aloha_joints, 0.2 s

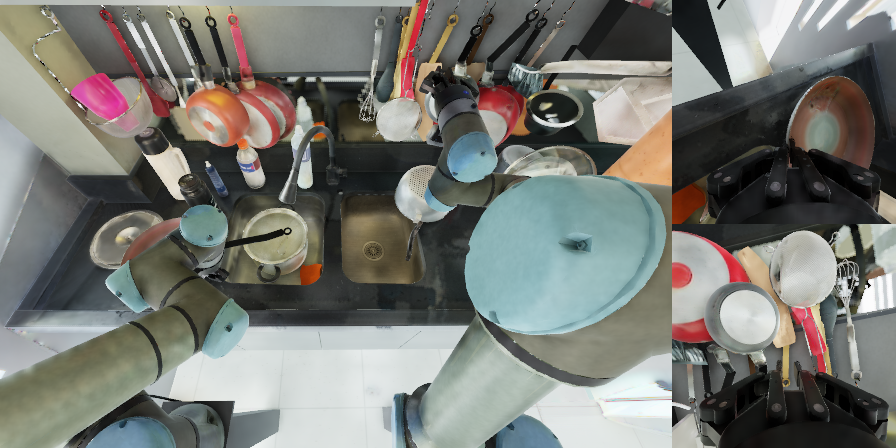R joints 80 -70 110 -219 -84 11, 728 -267 428, 100 -6 -1, 6 98 19, 22. L joints 56 -100 141 -123 -68 -10, 368 341 83, 11 40 -91, 40 82 40, 4. Camera 79 0 758, 55 -2 -83, -1 -100 2
[0.971, -1.746, 2.462, -2.154, -1.179, -0.174, 0.05, 1.404, -1.225, 1.916, -3.825, -1.472, 0.197, 0.25]

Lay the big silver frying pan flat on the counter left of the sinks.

[0.982, -1.723, 2.471, -2.186, -1.169, -0.169, 0.00, 1.404, -1.225, 1.916, -3.825, -1.472, 0.197, 0.26]
